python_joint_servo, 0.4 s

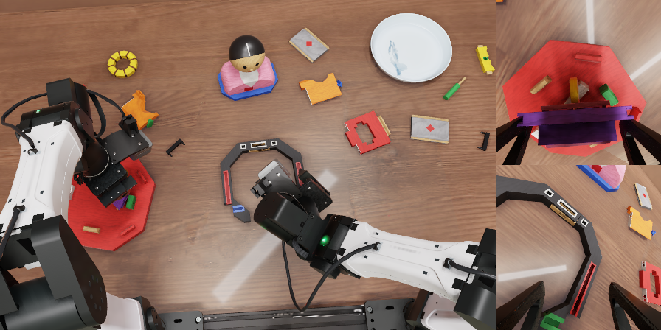R joints 57 89 35 -5 36 5, 261 -32 60, 76 5 -65, 45 -76 47, 59. L joints 12 95 66 -60 -1 64, 286 314 86, 2 1 -100, -79 -61 -2, 80. Camera 30 52 850, 33 0 -94, -6 -100 -2
right.servo_j([0.999, 1.551, 0.611, -0.086, 0.625, 0.091])
right.gripper.move(0.059)
left.servo_j([0.205, 1.662, 1.149, -1.039, -0.022, 1.122])
left.gripper.move(0.080)

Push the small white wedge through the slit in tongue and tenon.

right.servo_j([0.965, 1.509, 0.643, -0.067, 0.506, -0.004])
right.gripper.move(0.046)
left.servo_j([0.236, 1.616, 1.121, -1.029, 0.023, 1.060])
left.gripper.move(0.040)
